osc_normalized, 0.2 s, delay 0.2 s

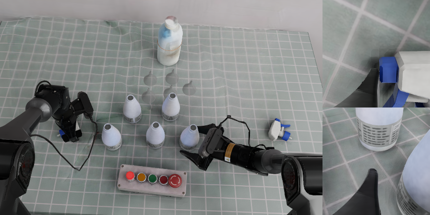R 292 -104 45, 40 81 -43, 89 -45 -3, 82. L 332 270 17, 0 3 -100, -90 -43 -1, 74. Camera -2 3 861, 44 -2 -90, 2 -100 3

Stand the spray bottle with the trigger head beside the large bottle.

[0.004, 0.003, 0.000, -0.001, 0.001, 0.005, -0.65, 0.000, 0.000, 0.000, 0.000, 0.000, 0.000, -0.27]
